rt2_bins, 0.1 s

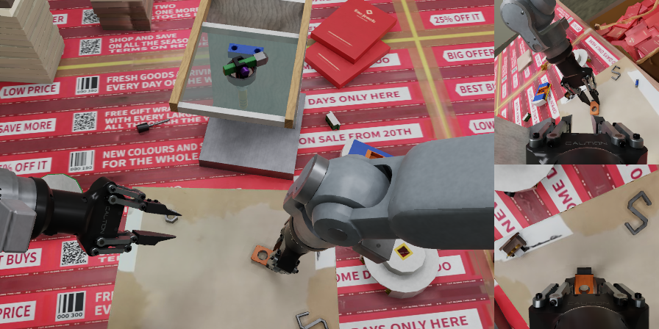R 435 -52 14, 14 24 -96, -86 51 0, 27. L 430 91 190, 10 -77 -64, -76 35 -54, 30. Camera 126 24 840, 51 -6 -86, -11 -99 0

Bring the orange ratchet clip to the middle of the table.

0 128 128 128 128 128 128 219 128 128 128 128 128 128 179
